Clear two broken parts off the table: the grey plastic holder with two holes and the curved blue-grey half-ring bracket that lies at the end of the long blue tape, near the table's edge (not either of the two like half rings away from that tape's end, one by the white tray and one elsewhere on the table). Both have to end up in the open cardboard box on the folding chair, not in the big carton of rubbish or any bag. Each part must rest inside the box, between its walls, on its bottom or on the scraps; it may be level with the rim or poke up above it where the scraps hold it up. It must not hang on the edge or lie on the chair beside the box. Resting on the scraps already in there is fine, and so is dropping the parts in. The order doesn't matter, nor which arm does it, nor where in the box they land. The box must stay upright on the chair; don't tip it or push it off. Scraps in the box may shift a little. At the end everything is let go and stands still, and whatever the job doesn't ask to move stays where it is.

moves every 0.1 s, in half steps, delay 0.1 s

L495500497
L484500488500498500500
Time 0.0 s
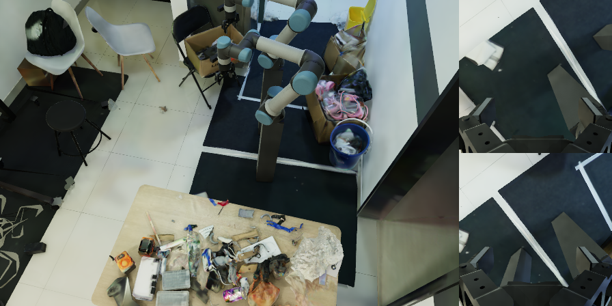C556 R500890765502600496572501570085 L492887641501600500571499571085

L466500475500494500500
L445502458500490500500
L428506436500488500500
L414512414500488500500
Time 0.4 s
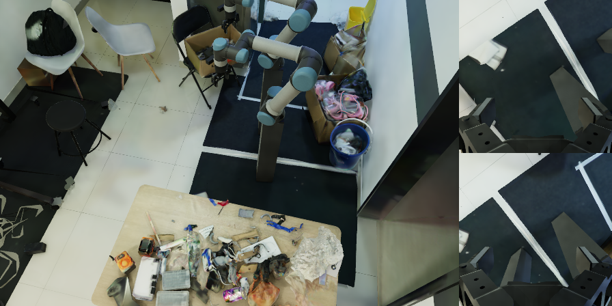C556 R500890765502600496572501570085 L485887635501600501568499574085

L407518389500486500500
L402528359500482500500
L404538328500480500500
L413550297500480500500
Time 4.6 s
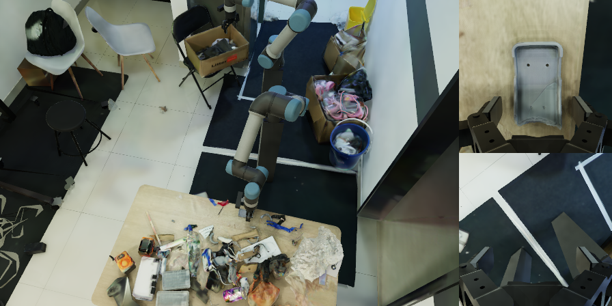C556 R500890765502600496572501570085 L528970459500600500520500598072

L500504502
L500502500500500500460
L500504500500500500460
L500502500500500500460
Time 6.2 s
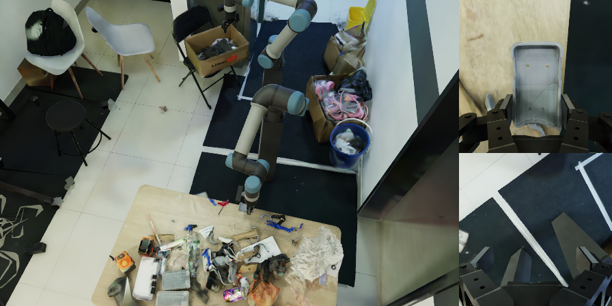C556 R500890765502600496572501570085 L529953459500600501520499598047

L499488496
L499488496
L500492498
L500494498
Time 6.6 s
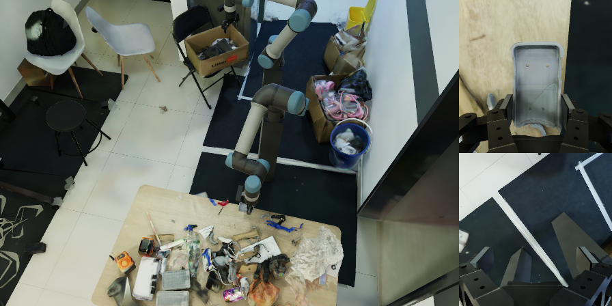C556 R500890765502600496572501570085 L529952459500600500520500598047

hold
hold
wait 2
L483498507500504500490
L436490532505512505490
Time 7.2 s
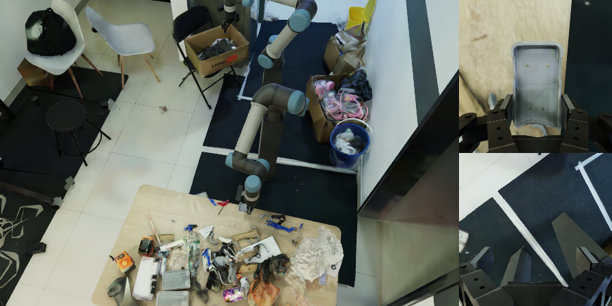C556 R500890765502600496572501570085 L528952459500600500520500598047

L369480570510526511490
L303468616515542516490
L256456666519554521490
L334468622514538514490
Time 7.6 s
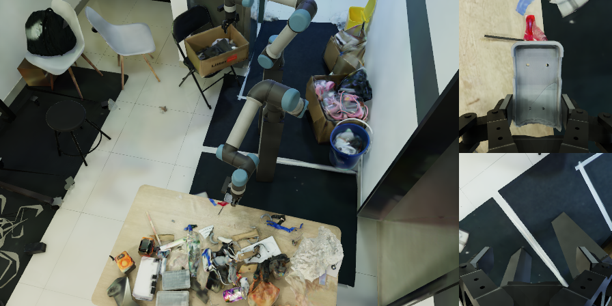C556 R500890765502600496572501570085 L503947473493600507538496592047

L325462655518542515490
L301450712523554519490
L326456688519548517490
L342450714521550517490
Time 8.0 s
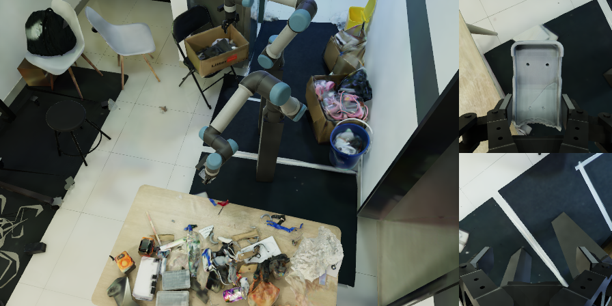C556 R500890765502600496572501570085 L462937510485596525568492573047

L340438768527558520490
L362444739525550517490
L391440749527548516490
L409430786529554516490
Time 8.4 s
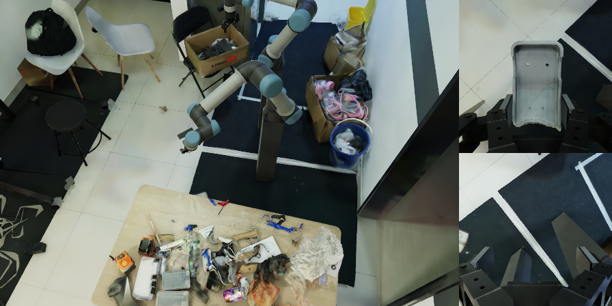C556 R500890765502600496572501570085 L441928546485590541586491551047

L424440752526548514490
L455440741526546510490
L475434756528548510490
L481442725524542509490
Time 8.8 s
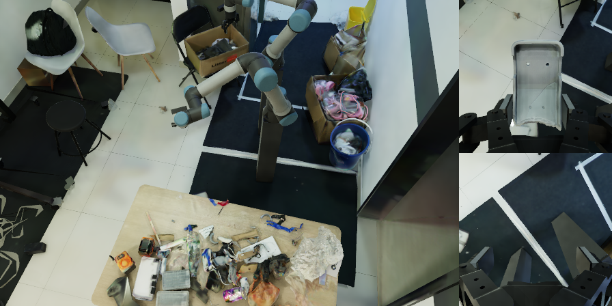C556 R500890765502600496572501570085 L427914601495579561599494516047

L505448697524536509490
L519448693523536507490
L531434734527544508490
L532450671521532503490
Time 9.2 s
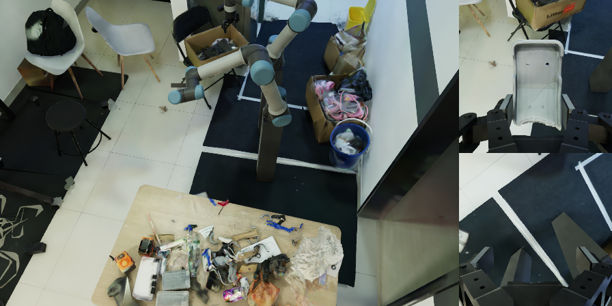C556 R500890765502600496572501570085 L429903638508569572600499491047

L523472602512520502490
L512490543506508499490
L506500511
L502504502
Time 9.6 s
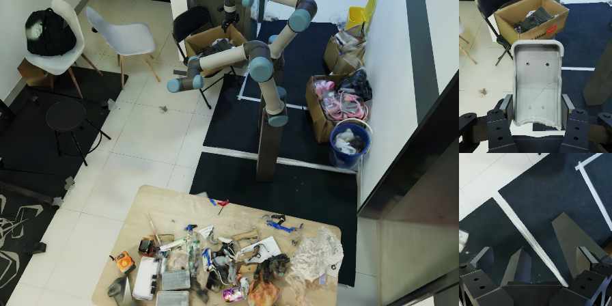C556 R500890765502600496572501570085 L432899651513565575598500483047

L502504502
L502504502
L502504502
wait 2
R485496492498498502500
R441488470493492509500
R379478433485482518500
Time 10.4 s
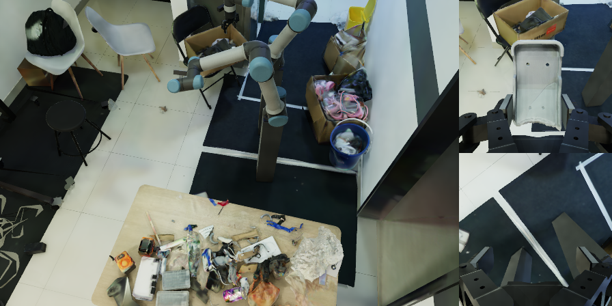C556 R498890764501600496571502570085 L432899651513564575598500483047

R321468387476472528500
R287466335466464531500
R278466282460458532500
R360480347473472520500
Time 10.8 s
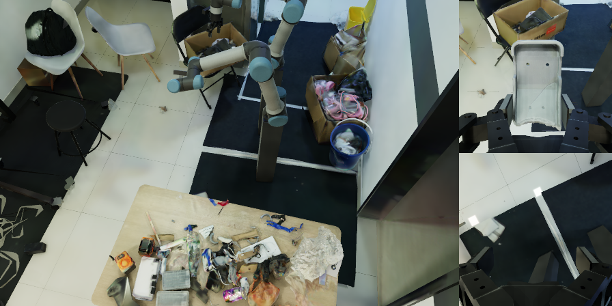C556 R462884736486596474552529580085 L432899651513564575598500483047

R374484321470470519500
R379488283466466519500
R396490307470470515500
R428496315473472512500
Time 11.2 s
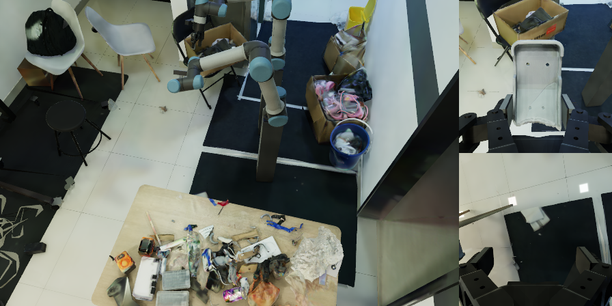C556 R440882699483586453531550581085 L432899651513564575598500483047

R445500310473470510500
R446504273469466511500
R476502354479478505500
R490500435490492503500
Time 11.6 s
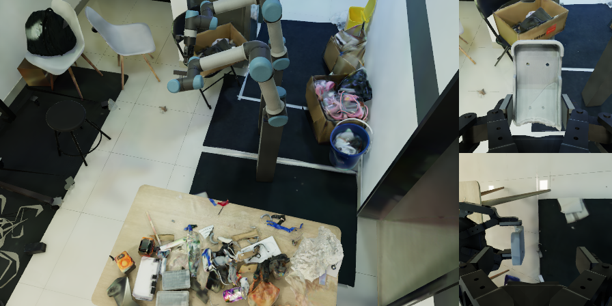C556 R432883667489577437515564576085 L432899651513564575598500483047

R496498484
hold
hold
hold
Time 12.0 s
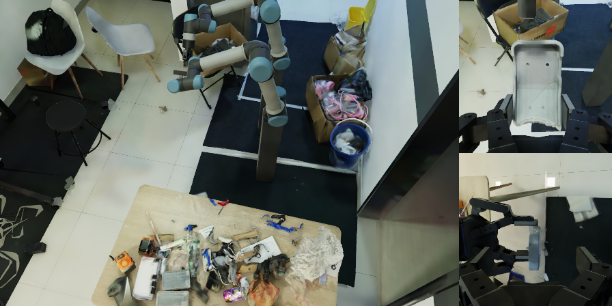C556 R432883666488576436514565575085 L432899651513564575598500483047

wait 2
R497508492500500500460
R496518484500500500460
R493526481502500498460
R493526481502500498470
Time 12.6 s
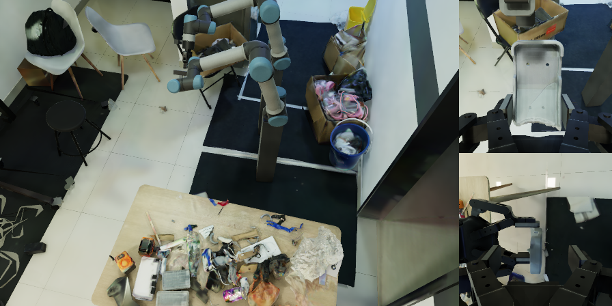C556 R431884664488576436513565575062 L432899651513564575598500483047

R495528481502500498486
R497528480500500500495
R497526482
R498520488
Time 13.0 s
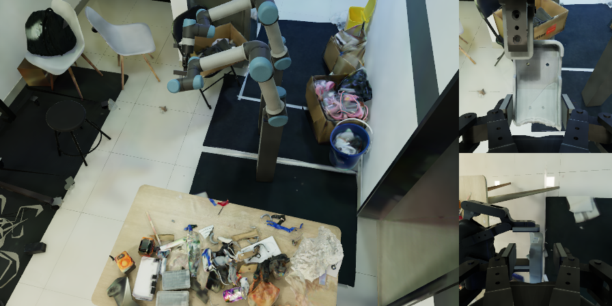C556 R430889660489577437514564575040 L432899651513564575598500483047

R499516490
R499510496
R502508498
R502504500500500500460
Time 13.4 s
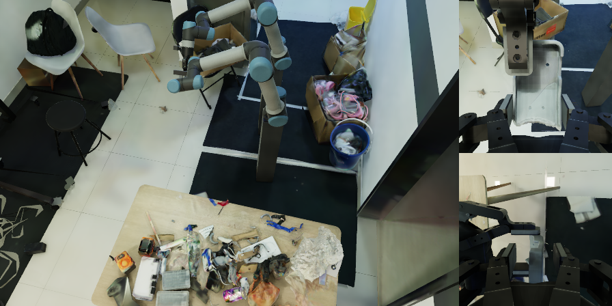C556 R430891659489577437514564575040 L432899651513564575598500483047

R500504500500500500460
R500504502500500500461
R500504502500500500475
R502500500500500500487
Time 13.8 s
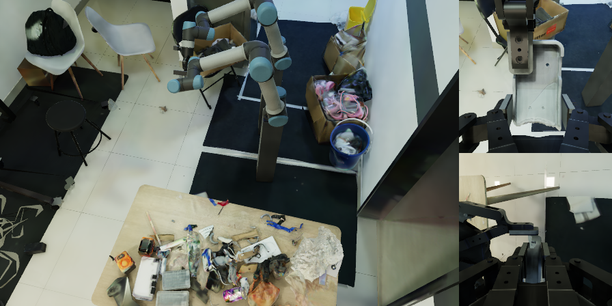C556 R430891659489577437514564575013 L432899651513565575598500483047

R502500498500500500487
R502500498500500500487
hold
L500498500500500500521
L500498500500500500521
L500498498500500500521
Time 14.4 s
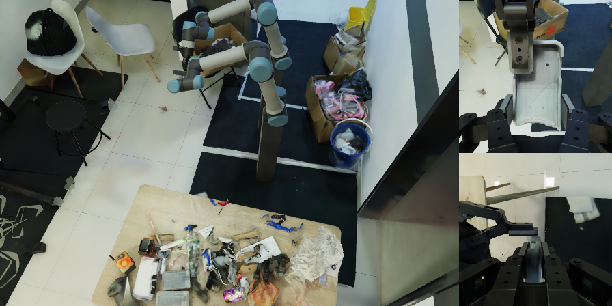C556 R430892659489577437514564576012 L432899651513565575598500483049

L499496496500500500516
L496488486
L495480479
L494478475
